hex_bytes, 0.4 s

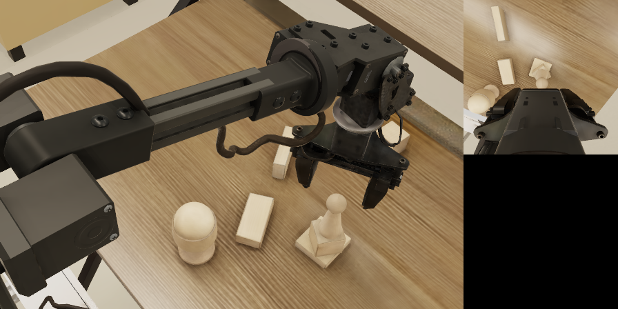R 101 446 311, 0 100 2, 92 1 -39, 50. Camera 578, 0 79 61, 100 0 0

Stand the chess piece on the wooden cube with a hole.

done
